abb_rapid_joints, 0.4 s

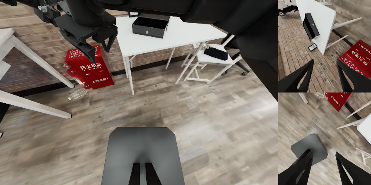R joints -96 -3 79 -103 -89 -47 88, 444 151 149, 13 23 -97, 87 -49 0, 60. L joints 75 -58 -47 97 -39 -62 31, 649 302 187, 67 -46 -58, -31 53 -79, 62. Torso joints 177. Base. Camera 218 24 299, 50 1 -87, 1 -100 -1
T_ROB_R: MoveAbsJ [-96.1,-3.1,79.1,-103.5,-88.7,-46.6,88.0], vmax, fine, tool0;
T_ROB_R: g_MoveTo 59.9;
T_ROB_L: MoveAbsJ [75.2,-58.1,-46.9,96.8,-39.3,-62.1,31.1], vmax, fine, tool0;
T_ROB_L: g_MoveTo 62.2;
Set_torso [177.5];
Set_base [0.0,0.0,0.0];

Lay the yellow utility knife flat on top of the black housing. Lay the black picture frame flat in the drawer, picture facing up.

T_ROB_R: g_MoveTo 59.6;
T_ROB_L: g_MoveTo 62.4;
Set_base [18.0,-8.8,0.1];
